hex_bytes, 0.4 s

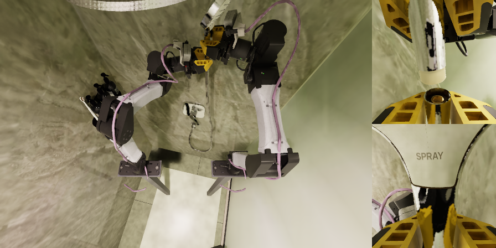R 53 344 471, -93 -9 35, 36 -23 90, 28. L 74 436 488, 96 -27 -9, 0 31 -95, 22. Camera 856, -2 89 46, 100 2 0

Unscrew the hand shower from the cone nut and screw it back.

8098007FB800800800FFF8017F57FC811801810FFF
